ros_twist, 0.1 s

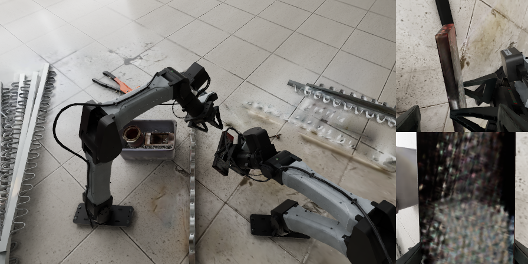R 195 -107 116, 34 62 -71, -19 -69 -69, 68. L 279 -58 195, -17 -62 -76, -22 -73 64, 65. Camera -171 -26 828, 56 2 -83, 6 -100 1

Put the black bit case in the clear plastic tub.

right_twist: {linear: {x: 0.004, y: -0.001, z: -0.001}, angular: {x: -0.02, y: 0.02, z: 0.01}}
right_gripper: {position: 0.027}
left_twist: {linear: {x: 0.000, y: 0.000, z: 0.000}, angular: {x: 0.00, y: 0.00, z: 0.00}}
left_gripper: {position: 0.065}
